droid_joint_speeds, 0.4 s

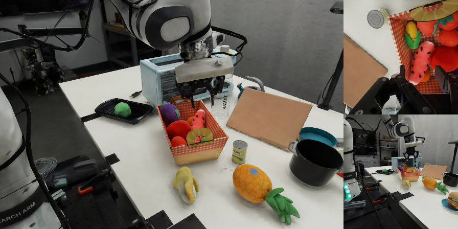R joints 8 -4 -6 -144 7 153 -61, 517 22 176, 22 7 -97, -82 55 -15, 55. Camera 104 -456 497, 46 74 -50, 84 -55 -4

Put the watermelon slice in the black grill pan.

[0.03, 0.08, 0.12, -0.01, -0.39, 0.14, 0.82, 0.38]
